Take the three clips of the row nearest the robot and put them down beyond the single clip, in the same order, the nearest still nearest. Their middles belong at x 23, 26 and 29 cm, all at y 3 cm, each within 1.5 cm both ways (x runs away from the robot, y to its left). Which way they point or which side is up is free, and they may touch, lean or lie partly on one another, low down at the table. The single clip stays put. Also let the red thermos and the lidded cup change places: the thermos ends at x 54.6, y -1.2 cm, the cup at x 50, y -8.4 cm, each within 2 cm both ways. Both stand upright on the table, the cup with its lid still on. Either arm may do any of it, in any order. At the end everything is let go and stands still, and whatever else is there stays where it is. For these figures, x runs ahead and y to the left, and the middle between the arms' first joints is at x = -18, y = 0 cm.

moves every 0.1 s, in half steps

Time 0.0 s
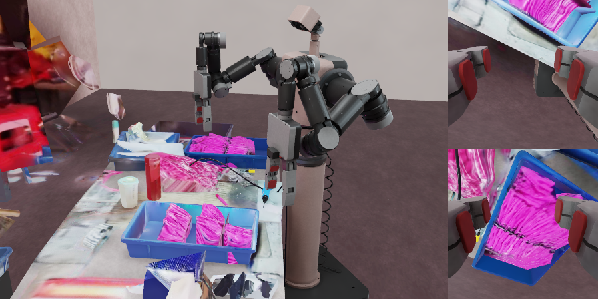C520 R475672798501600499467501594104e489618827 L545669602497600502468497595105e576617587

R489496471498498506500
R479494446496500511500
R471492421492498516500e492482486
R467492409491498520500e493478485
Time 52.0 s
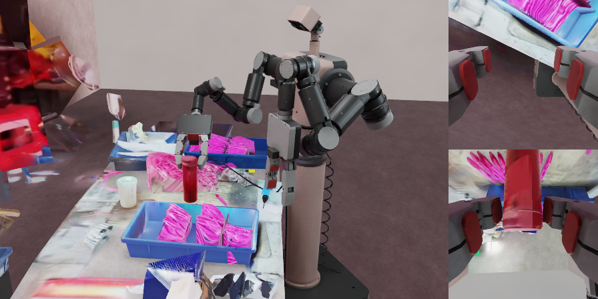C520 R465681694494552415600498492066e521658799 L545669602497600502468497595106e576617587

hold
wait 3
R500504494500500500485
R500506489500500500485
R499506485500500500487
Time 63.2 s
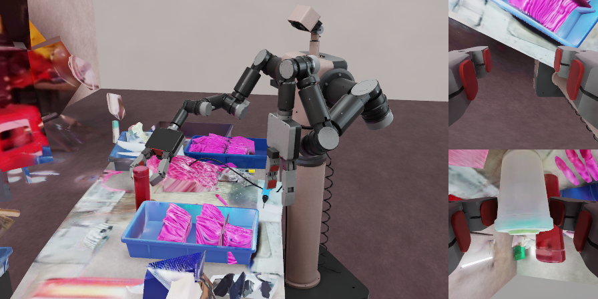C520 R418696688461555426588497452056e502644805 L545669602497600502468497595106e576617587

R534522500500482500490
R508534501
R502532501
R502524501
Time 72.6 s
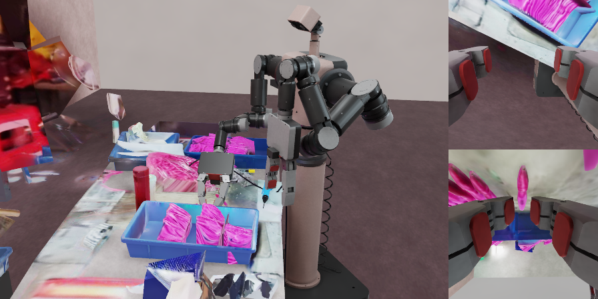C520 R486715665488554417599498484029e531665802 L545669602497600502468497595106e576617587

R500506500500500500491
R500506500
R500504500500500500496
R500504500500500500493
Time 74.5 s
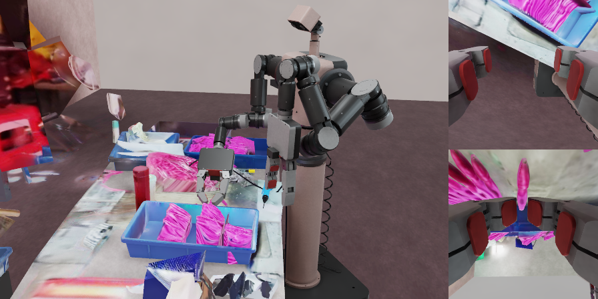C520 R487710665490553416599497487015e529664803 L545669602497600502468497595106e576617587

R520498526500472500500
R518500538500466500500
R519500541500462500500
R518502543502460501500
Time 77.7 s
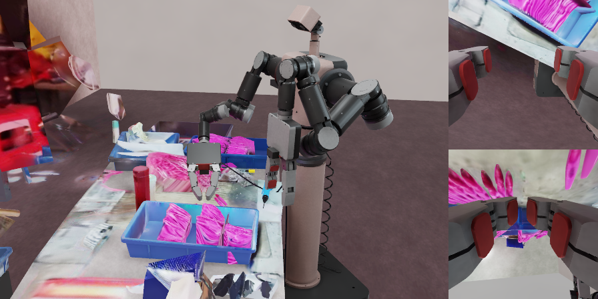C520 R479708674500554416600497498027e509654813 L545669602497600502468497595106e576617587

R464502483499528502516
R483502489500514500505
R499500496e517510489
Re508506495
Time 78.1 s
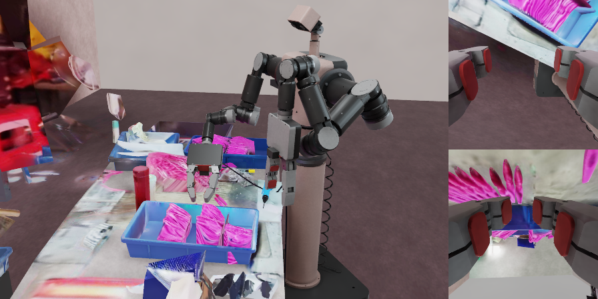C520 R476708672492554416599497489038e515658811 L545669602497600502468497595106e576617587

hold
hold
hold
hold
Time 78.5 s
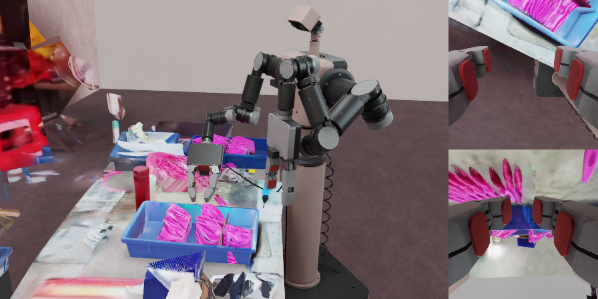C520 R476708672492554416599497489037e516659811 L545669602497600502468497595106e576617587

hold
hold
hold
hold
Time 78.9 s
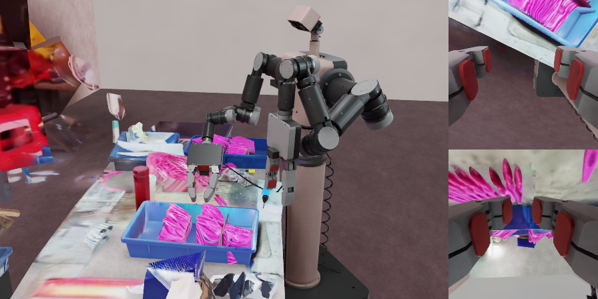C520 R476708672492554416599497489037e516659810 L545669602497600502468497595106e576617587

hold
R501516485500500500476
R503530469500502500473
R503530474
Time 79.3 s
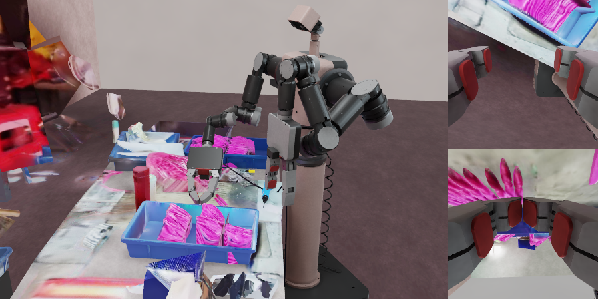C520 R476711668491553416599497488010e517659807 L545669602497600502468497595106e576617587

R504524484
R505516493
R505506498
R513504500
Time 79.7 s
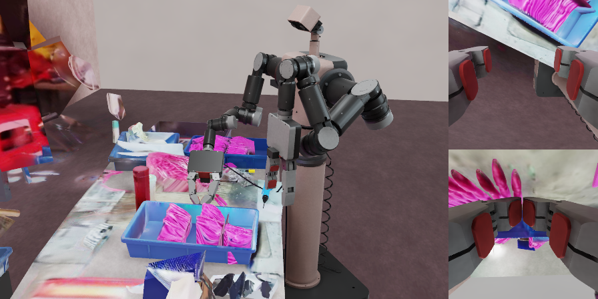C520 R477713667491553416599498488011e519659805 L545669602497600502468497595106e576617587

R521506501
R529506502
R535504502e539522499
R532502501e537520497
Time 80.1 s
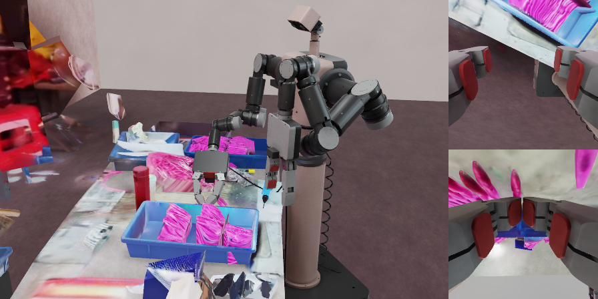C520 R482713667490553416599498488011e524663806 L545669602497600502468497595106e576617587

R530502500
R516492502
R506480502
R493482502
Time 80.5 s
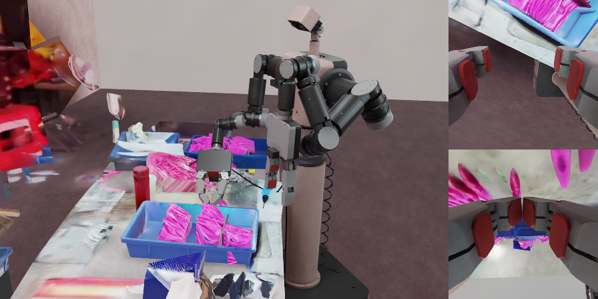C520 R486712667491554416599497488011e526664806 L545669602497600502468497595106e576617587

R484488503
R482496504500500500527
R484504503500500500527
R490506503500500500510
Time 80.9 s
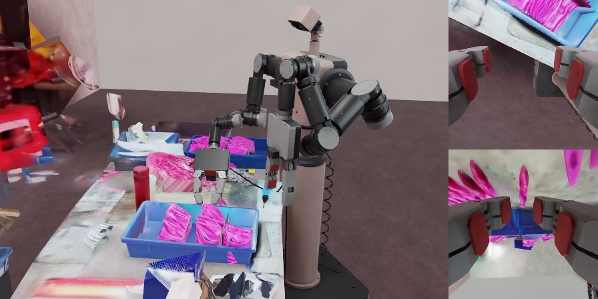C520 R483712668492554416599497488038e524663806 L545669602497600502468497595106e576617587

hold
hold
hold
hold
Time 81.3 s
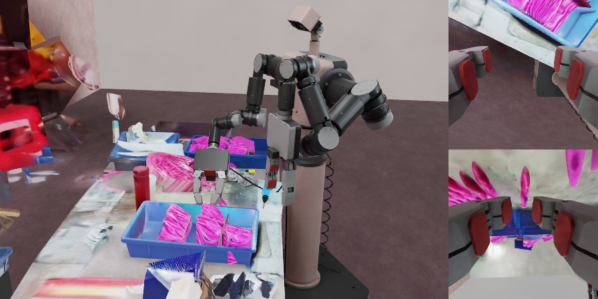C520 R483712668492554416599497488037e524663806 L545669602497600502468497595106e576617587

hold
hold
hold
hold
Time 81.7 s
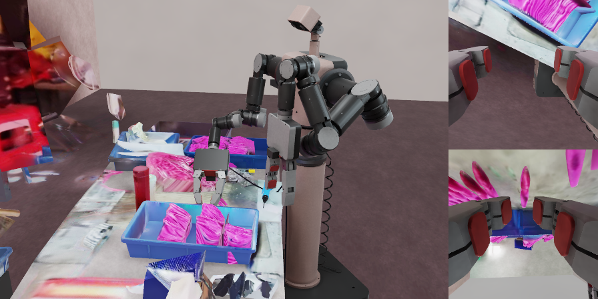C520 R483712668491554416599497488038e524663806 L545669602497600502468497595106e576617587

hold
hold
hold
hold
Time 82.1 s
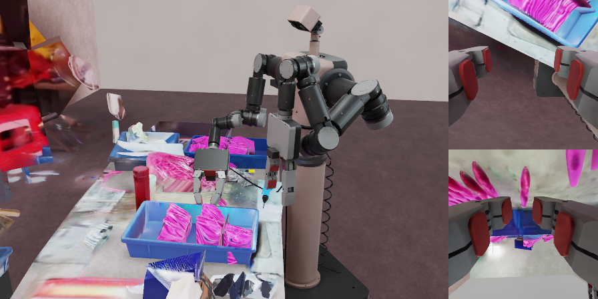C520 R483712668491554416599497488037e524663806 L545669602497600502468497595106e576617587

hold
hold
hold
hold
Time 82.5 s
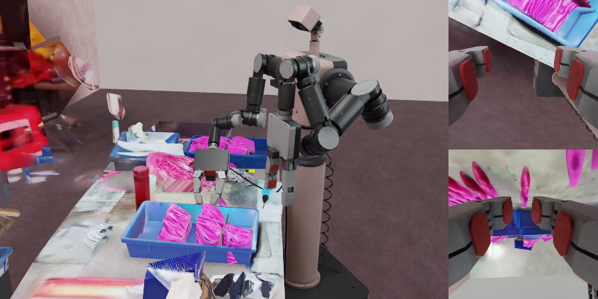C520 R483712668491554416599497488037e524663806 L545669602497600502468497595106e576617587

R503506486500500500495
R503512474500500500494
R502512477
R500510489
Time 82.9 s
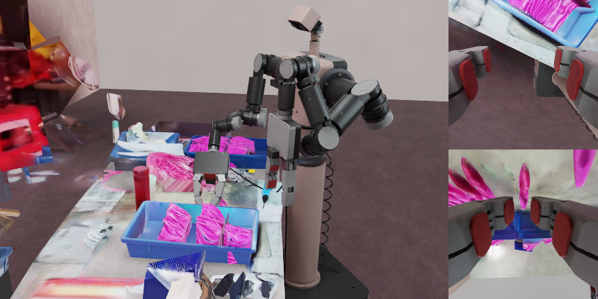C520 R482714665491554416599497488031e524662803 L545669602497600502468497595106e576617587

R501508498
R500506500
R500506500500500500494
R500506500500500500491
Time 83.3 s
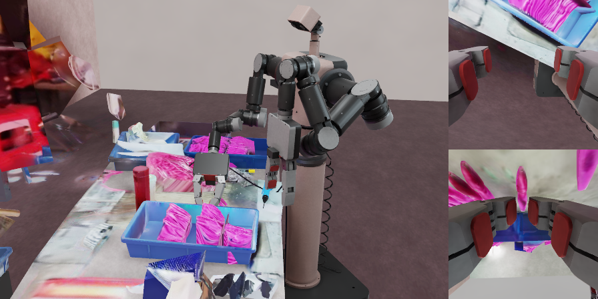C520 R482715664491553416599497488022e524662803 L545669602497600502468497595106e576617587

R500504500500500500491
hold
hold
R500502500
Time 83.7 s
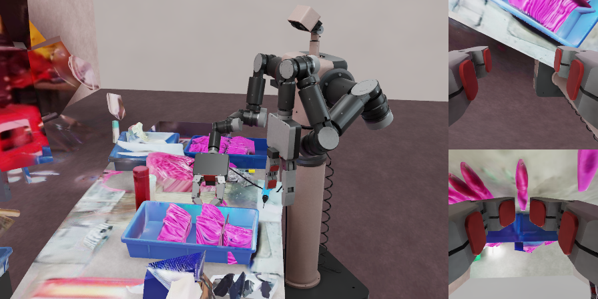C520 R482716664491553416599497488015e524662803 L545669602497600502468497595106e576617587

hold
hold
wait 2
R500492500
R500482500
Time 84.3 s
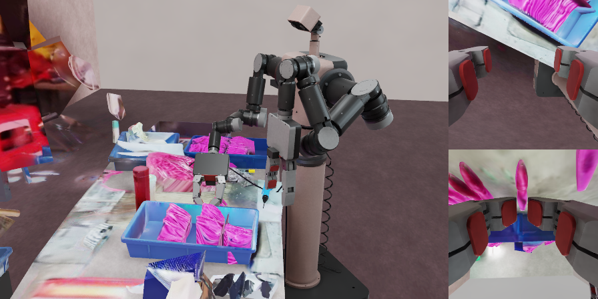C520 R482715664491554416599497488015e524662803 L545669602497600502468497595106e576617587

R500474500
R500466500
R501478498
R499494497
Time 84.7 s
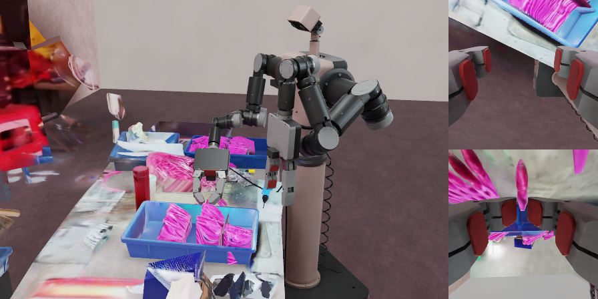C520 R483710664491553416599497488015e523662803 L545669602497600502468497595106e576617587

hold
hold
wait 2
R510500519500488500500
R520500537500476500500
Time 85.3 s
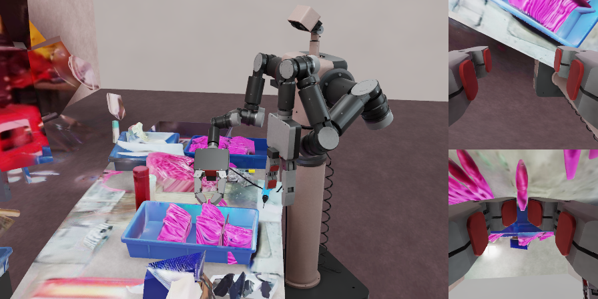C520 R485711667497554416600497495015e519660805 L545669602497600502468497595106e576617587

R519500554501468503500
R523498559501464503500
R516502550500470500500
R510504536501478498500
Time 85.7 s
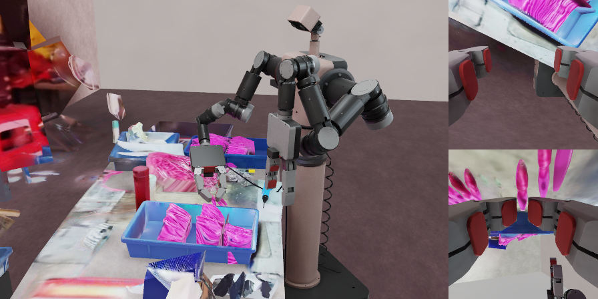C520 R490711677517554417598498519015e507651813 L545669602497600502468497595106e576617587

R504510518501490498500
R500518506
R501514503
R502504501
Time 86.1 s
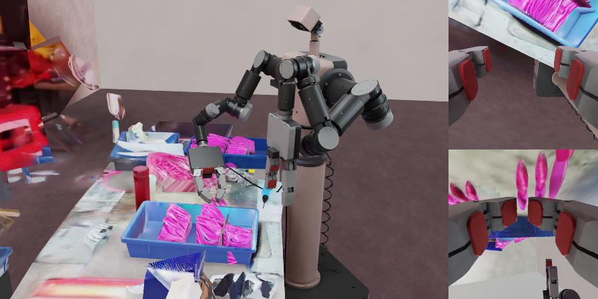C520 R490714679519554418598498521015e506650812 L545669602497600502468497595106e576617587

R500500500500500500509
R500498500500500500509
hold
hold
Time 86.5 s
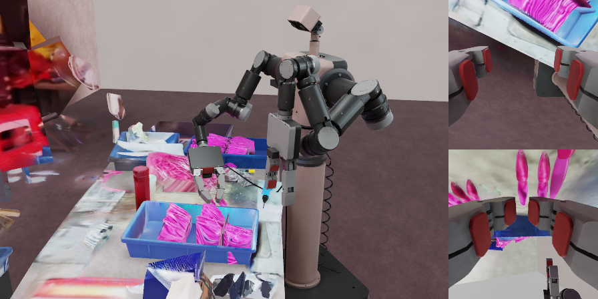C520 R490713679519554418598498521021e506650812 L545669602497600502468497595106e576617587

hold
hold
hold
hold
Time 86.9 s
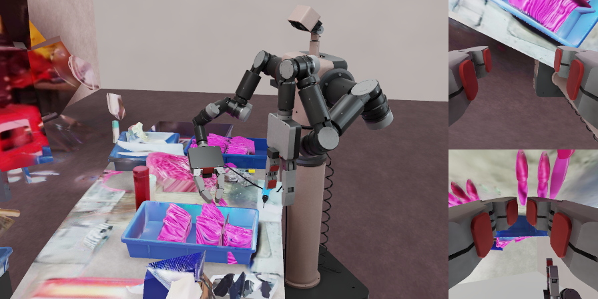C520 R490713679519554418598498521021e506650812 L545669602497600502468497595106e576617587

hold
hold
hold
hold
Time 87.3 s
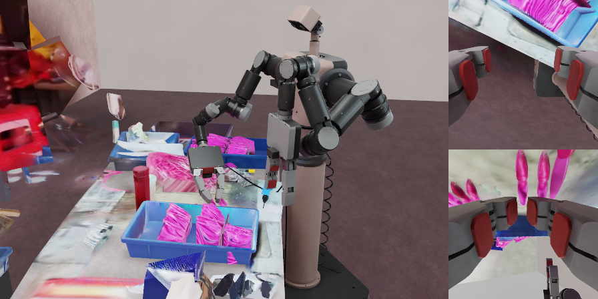C520 R490713679519554418598498521022e506650813 L545669602497600502468497595106e576617587

R494478500500502500500
R486454497500506500500
R447470489499526502500
R411494480499546502500
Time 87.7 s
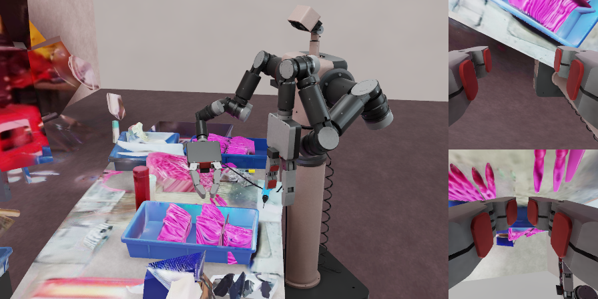C520 R481707677506554416600497506023e507651814 L545669602497600502468497595106e576617587

R425506483500542500515
R445504486499532502515
R473502492500516500505
R497500497
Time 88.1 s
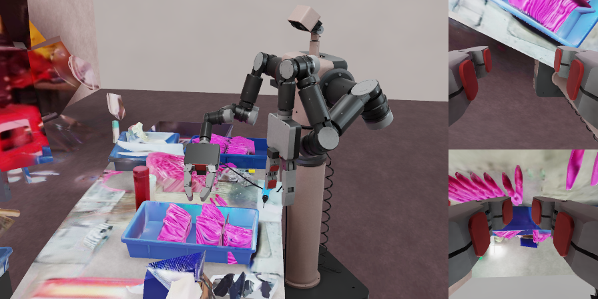C520 R472708675491554416599497487037e514658813 L545669602497600502468497595106e576617587

hold
hold
hold
hold
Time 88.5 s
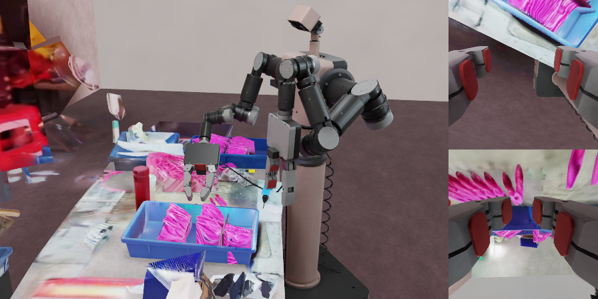C520 R472708675491554416599497487038e514657813 L545669602497600502468497595106e576617587

hold
hold
hold
hold
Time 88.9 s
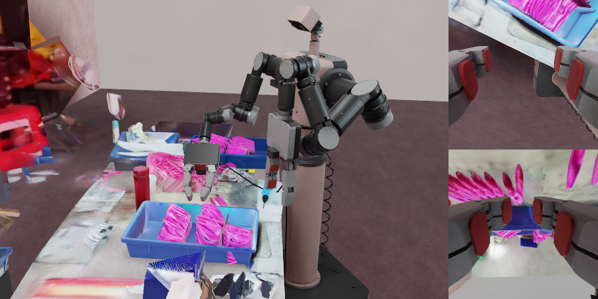C520 R472708675491554416599497487037e514657813 L545669602497600502468497595106e576617587

hold
hold
hold
hold
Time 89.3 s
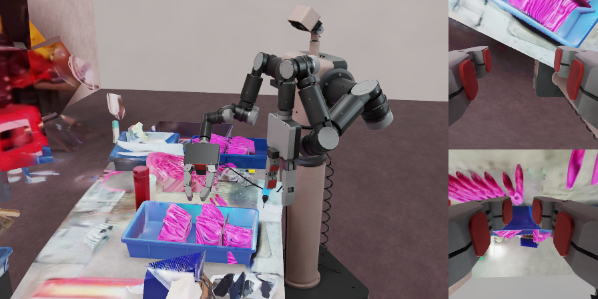C520 R472708675491554416599497487036e514657812 L545669602497600502468497595106e576617587

hold
R504516484500500500477
R507530470500500500473
R508528473
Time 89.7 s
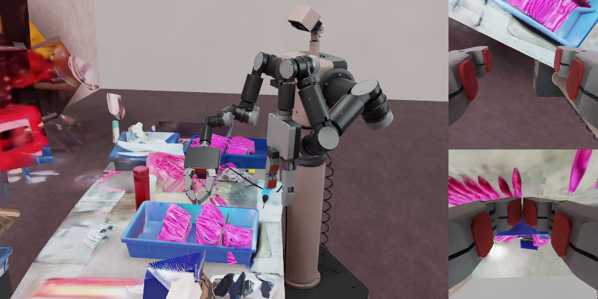C520 R473712671491554416599497487010e515658809 L545669602497600502468497595106e576617587

R504524482
R503514492
R504506499
R511506500
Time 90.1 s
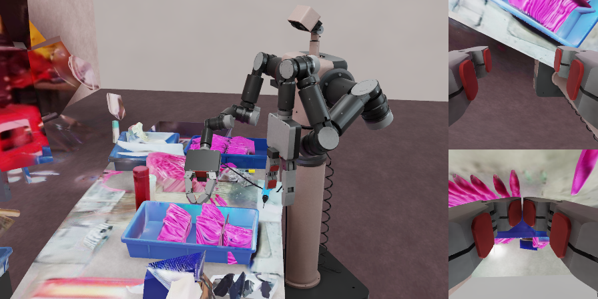C520 R473713669490553416599498487011e516658808 L545669602497600502468497595106e576617587

R519508501
R527506501
R531504503
R529502502e532520499
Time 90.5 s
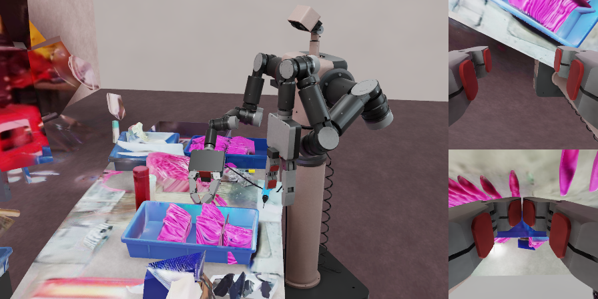C520 R478713669490553416599498487011e519661808 L545669602497600502468497595106e576617587

R527502501e531518496
R517490500
R506480500
R493482502
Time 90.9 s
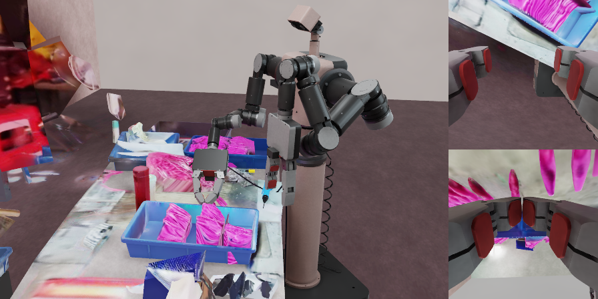C520 R481713670491554416599497487011e522662808 L545669602497600502468497595106e576617587

R484488503
R483498505499500502527
R483504505499500502527
R492504504500500500510
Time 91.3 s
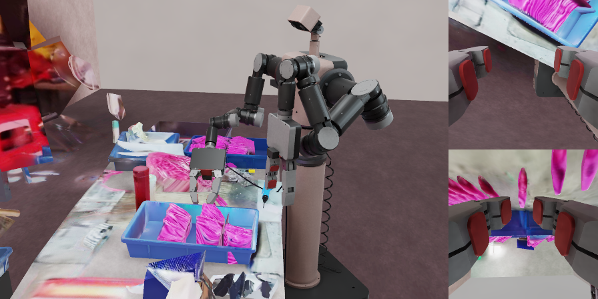C520 R478712671491553416599498487038e521661809 L545669602497600502468497595106e576617587

hold
hold
hold
hold
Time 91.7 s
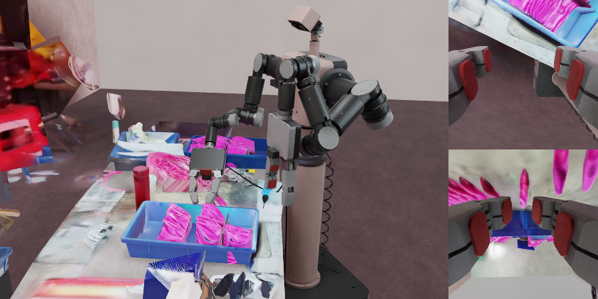C520 R478712671491554416599498487037e520661809 L545669602497600502468497595106e576617587

hold
hold
hold
hold
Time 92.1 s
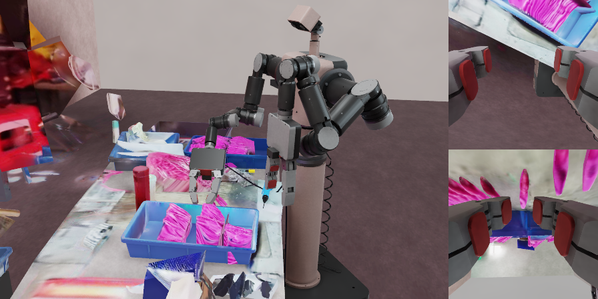C520 R478712671491554416599498487038e520661809 L545669602497600502468497595106e576617587

hold
hold
hold
hold
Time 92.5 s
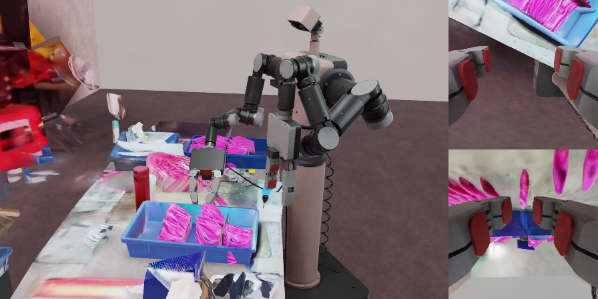C520 R478712671491554416599498487037e520661808 L545669602497600502468497595106e576617587

R499508485500500500493
R499514468
R498512476500500500507
R500508489
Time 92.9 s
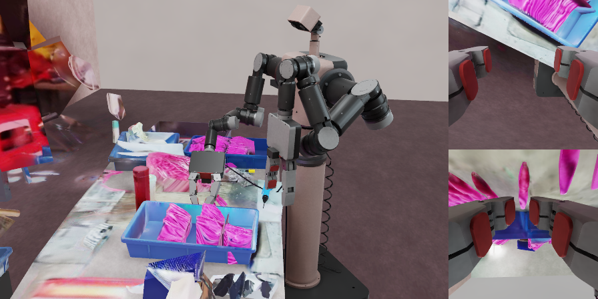C520 R478714667490553416599498487030e520660805 L545669602497600502468497595106e576617587

R501506498
R500506500
R500506500500500500490
R500506500500500500493
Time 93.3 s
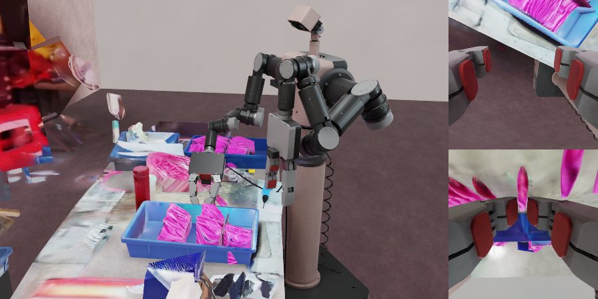C520 R477715667490553416599498487021e520660804 L545669602497600502468497595106e576617587

R500504500500500500496
R500504500500500500493
R500504500500500500505
hold
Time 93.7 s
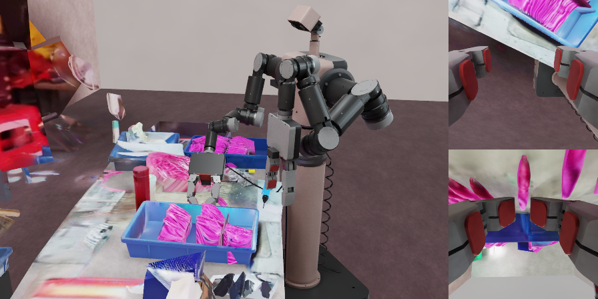C520 R477716666490553416599498487014e520660804 L545669602497600502468497595106e576617587

hold
R500500500
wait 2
R500492500
R500484500
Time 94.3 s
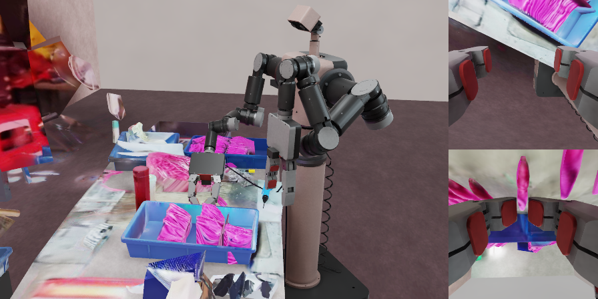C520 R478715667491553416599497487014e520660804 L545669602497600502468497595106e576617587

R500474500
R500466500
R498478499
R500494500
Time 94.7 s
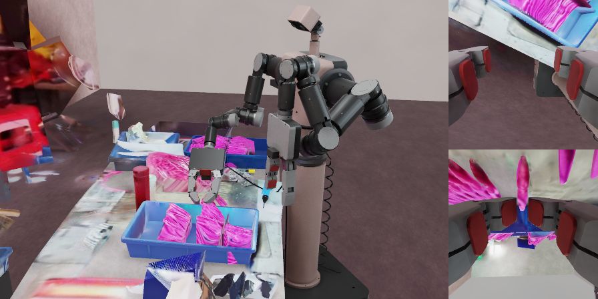C520 R478710666491553416599497487014e519660805 L545669602497600502468497595106e576617587

hold
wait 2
R507498511500488500500
R515498523500476500500
R512498532502470501500
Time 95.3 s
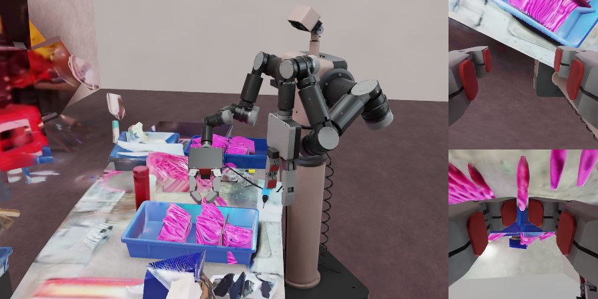C520 R481710669501553415600498500014e512655808 L545669602497600502468497595106e576617587

R515498535500466500500
R509500529500474500500
R504500518501482498500
R505510508500490500500
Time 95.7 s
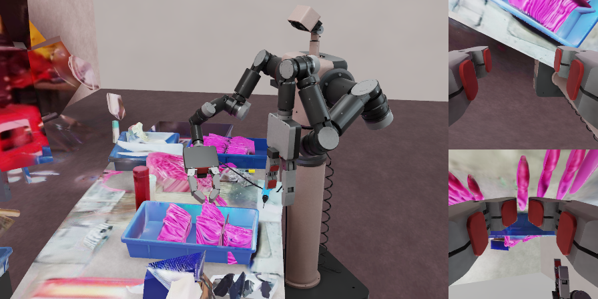C520 R483712675516554417598498518014e503646807 L545669602497600502468497595106e576617587

R499514502
R502512501
hold
R500500500500500500510
